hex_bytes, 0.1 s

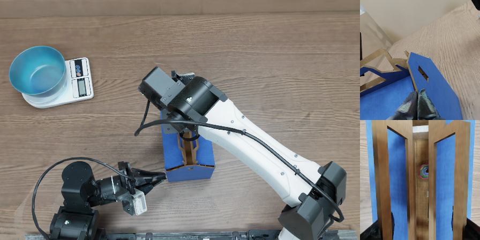R 5 688 266, -2 95 31, 99 -1 10, 46. L -53 705 127, 95 13 27, 16 53 -83, 0. Camera 900, -1 93 36, 100 1 0

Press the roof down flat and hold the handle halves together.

7F880E80D7FA8127FFAE4800800800800800800FE5
